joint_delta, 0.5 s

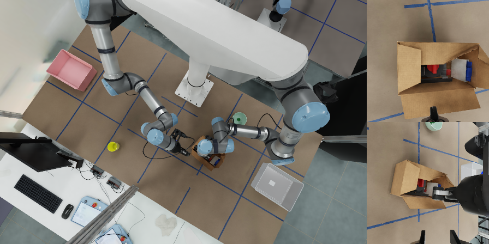R joints 38 -22 73 -57 127 267, 502 207 340, 1 64 -77, 0 77 64, 42. L joints -44 -115 -122 -69 -107 135, 459 311 233, 15 15 -98, 17 97 18, 0. Camera 445 151 1362, -10 -6 -99, -50 87 0

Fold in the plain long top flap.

R500500500500500500501 L402482672351351567501
